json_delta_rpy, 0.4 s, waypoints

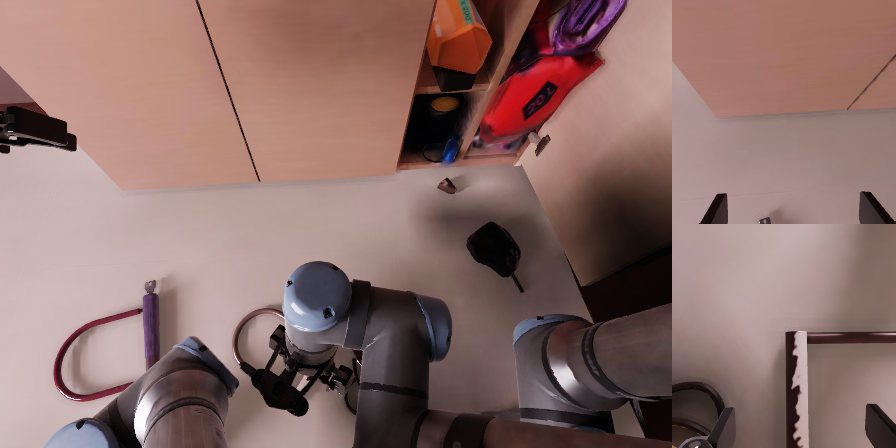R 133 48 76, -18 10 -98, 51 86 -1, 87. L 373 384 408, 47 -2 -88, 1 -100 3, 88. Camera 72 -8 754, 48 2 -88, 1 -100 -1

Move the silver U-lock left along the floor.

{"right": {"position": {"x": 0.0, "y": 1.1, "z": 1.9}, "rotation": {"roll": 0.2, "pitch": -0.1, "yaw": 0.7}, "grip": 1.00}}
